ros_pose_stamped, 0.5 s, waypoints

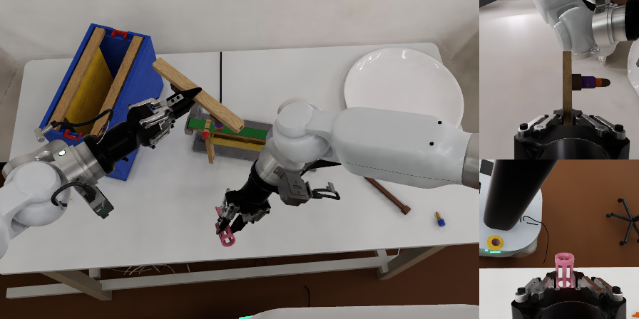R 351 51 174, -33 46 -82, -2 87 49, 25. L 511 88 438, 58 -81 0, 0 0 -100, 14. Camera 108 26 1081, 40 -1 -91, -2 -100 0
right_pose: {position: {x: 0.3511, y: 0.0514, z: 0.1741}, orientation: {x: 0.050, y: -0.954, z: -0.249, w: 0.160}}
right_gripper: {position: 0.0254}
left_pose: {position: {x: 0.5108, y: 0.0883, z: 0.4383}, orientation: {x: -0.217, y: 0.673, z: -0.674, w: 0.214}}
left_gripper: {position: 0.0139}

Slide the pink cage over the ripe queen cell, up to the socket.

right_pose: {position: {x: 0.4081, y: 0.0487, z: 0.2381}, orientation: {x: -0.180, y: -0.880, z: -0.309, w: 0.312}}
right_gripper: {position: 0.0000}
left_pose: {position: {x: 0.5109, y: 0.0884, z: 0.4383}, orientation: {x: -0.216, y: 0.673, z: -0.674, w: 0.214}}
left_gripper: {position: 0.0000}
